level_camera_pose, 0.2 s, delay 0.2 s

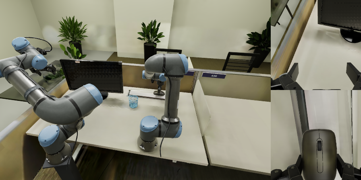R 251 862 1182, 0 100 0, 27 0 96, 61. L -631 491 897, -8 87 48, 99 1 14, 88. Camera 921, 0 57 82, 100 0 0
R563716545500600500527500596061 L342623474492587548599501514088

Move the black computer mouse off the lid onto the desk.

R559718534500600500523500597021
